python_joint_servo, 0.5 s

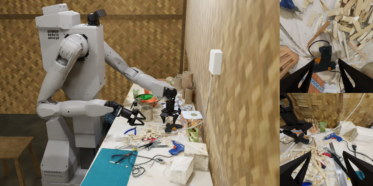R joints 30 -4 -3 125 -3 -27 -1, 449 -260 150, 93 -3 -37, -2 -100 4, 89. L joints 46 8 -61 -64 -41 25 84, 611 -96 63, -3 -8 -100, -93 36 0, 67. Camera 582 -1752 883, -10 93 -34, 99 10 0
right.servo_j([0.529, -0.068, -0.061, 2.182, -0.057, -0.470, -0.009])
right.gripper.move(0.089)
left.servo_j([0.806, 0.134, -1.071, -1.113, -0.709, 0.429, 1.463])
left.gripper.move(0.067)

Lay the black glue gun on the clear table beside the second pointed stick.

left.servo_j([0.803, 0.117, -1.089, -1.042, -0.691, 0.392, 1.400])
left.gripper.move(0.068)
